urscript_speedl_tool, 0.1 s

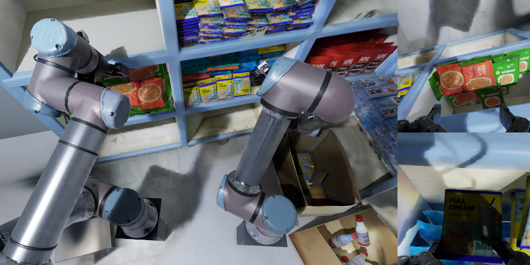R 304 892 850, -17 46 87, -97 6 -22, 85. L -292 594 545, 1 88 48, -100 -1 4, 88. Camera 1346, 0 87 49, 100 0 0

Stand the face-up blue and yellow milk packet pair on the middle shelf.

speedl(in_tool([0.000, 0.000, 0.000, 0.00, 0.00, 0.00]), a=5) # right
rq_move(0) # right
speedl(in_tool([0.000, 0.000, 0.000, 0.00, 0.00, 0.00]), a=5) # left
rq_move(0) # left
